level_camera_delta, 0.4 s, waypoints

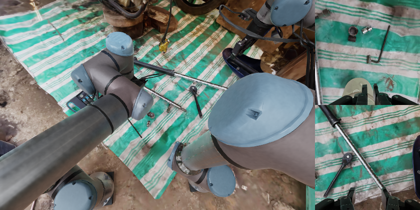R 419 441 487, 0 100 0, 84 0 54, 48. L -118 571 311, -9 100 0, -57 -6 -82, 13. Camera 766, 6 91 42, 100 -7 0

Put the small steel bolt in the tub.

R500500500500500500501 L530544466500501507499
